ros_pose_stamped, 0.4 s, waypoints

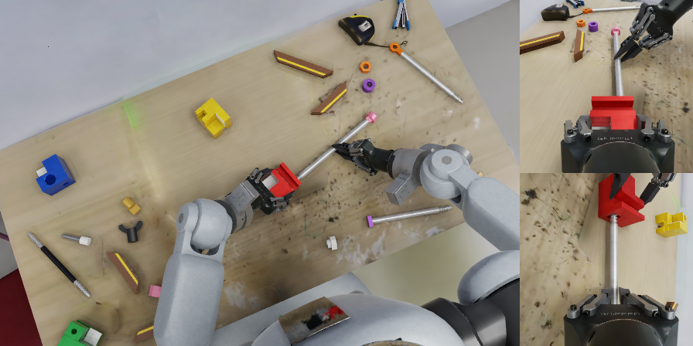R 369 -261 28, 60 43 -68, 67 19 72, 13. L 349 -111 38, 19 -68 -71, -96 -27 0, 66. Camera 145 41 1239, 20 -9 -98, -42 -91 0
right_pose: {position: {x: 0.3690, y: -0.2612, z: 0.0276}, orientation: {x: 0.514, y: 0.758, z: 0.377, w: 0.142}}
right_gripper: {position: 0.0129}
left_pose: {position: {x: 0.3487, y: -0.1110, z: 0.0375}, orientation: {x: 0.736, y: -0.559, z: 0.304, w: 0.232}}
left_gripper: {position: 0.0661}

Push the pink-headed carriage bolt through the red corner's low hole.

right_pose: {position: {x: 0.3615, y: -0.2334, z: 0.0282}, orientation: {x: 0.517, y: 0.757, z: 0.375, w: 0.139}}
right_gripper: {position: 0.0000}
left_pose: {position: {x: 0.3484, y: -0.1107, z: 0.0378}, orientation: {x: 0.738, y: -0.556, z: 0.305, w: 0.230}}
left_gripper: {position: 0.0252}
